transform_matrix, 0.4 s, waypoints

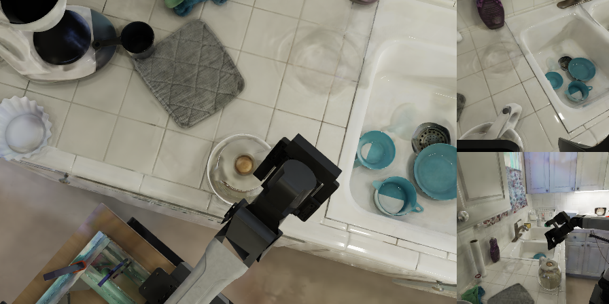R 337 0 211, 73 0 -69, -1 -100 -2, 73. Camera 148 -1 1252, 14 12 -98, 66 -75 0
matrix: 0.686 -0.010 0.727 0.337 -0.019 -1.000 0.005 0.000 0.727 -0.017 -0.686 0.211; gripper: 0.073

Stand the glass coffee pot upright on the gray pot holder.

matrix: 0.613 0.170 0.771 0.346 0.084 -0.985 0.151 -0.007 0.785 -0.028 -0.618 0.192; gripper: 0.042
